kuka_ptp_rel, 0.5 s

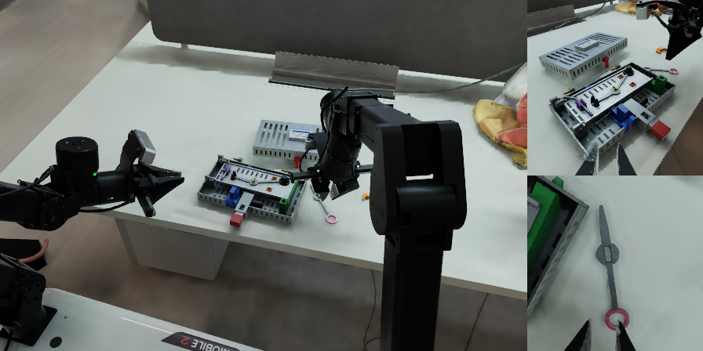R joints 21 115 92 -56 -3 -5, 390 -129 54, 13 11 -99, 48 -88 -4, 17. L joints -14 66 15 33 30 11, 294 151 111, 69 -68 -26, -70 -71 0, 13. Camera -213 -181 690, 68 21 -70, 30 -95 0

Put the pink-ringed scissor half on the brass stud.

R: PTP_REL {A1 -0.26, A2 -0.19, A3 -0.36, A4 0.32, A5 0.04, A6 -1.78}
R: GRIP(17.8)
L: GRIP(12.7)
